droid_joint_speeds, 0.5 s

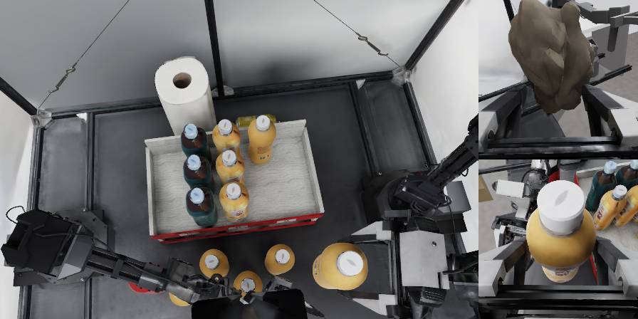R joints 54 -12 -21 -45 95 49, -161 -155 496, 17 75 -64, 98 -20 2, 65. L joints -24 20 4 2 -20 5, -265 -124 288, -41 -91 -6, -90 42 -12, 58. Camera -180 -4 1062, 34 -2 -94, -12 -99 -2

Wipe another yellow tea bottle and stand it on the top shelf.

[-0.01, 0.00, 0.01, 0.00, 0.00, -0.01, 0.65, 0.01, 0.00, 0.00, 0.01, 0.00, -0.01, 0.76]
